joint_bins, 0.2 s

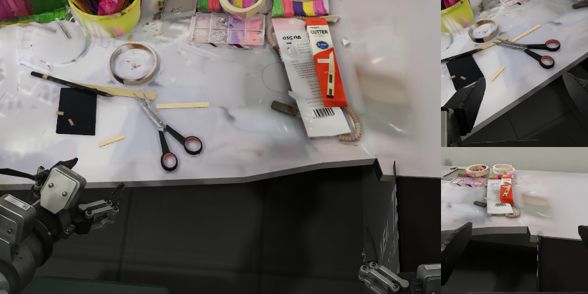R joints -102 77 35 126 11 -10 -5, 416 -218 146, 95 13 -28, 13 -99 1, 100. L joints 80 -47 -25 -125 -34 40 -3, 464 214 128, 77 -25 -59, -38 -92 -11, 74. Camera 105 7 972, 44 4 -90, 8 -100 0

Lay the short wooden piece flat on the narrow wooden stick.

128 128 128 128 128 128 128 255 76 178 179 140 72 130 104 149
